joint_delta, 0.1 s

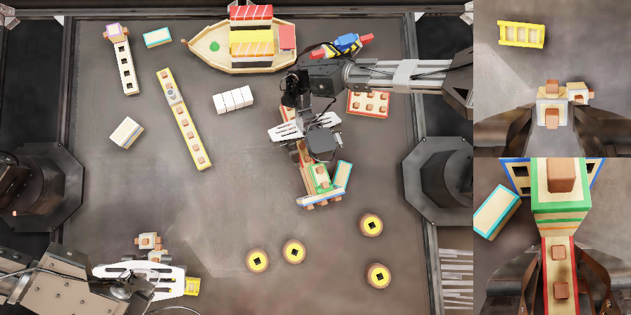R joints -27 28 15 30 81 -147, 46 -149 21, -68 -20 -71, -27 96 0, 31. L joints -30 3 23 2 66 62, -155 175 99, 1 0 -100, 2 100 0, 31. Camera -29 15 697, 13 0 -99, -1 -100 0

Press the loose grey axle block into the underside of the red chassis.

R500500500500500500469 L537537441498516462469
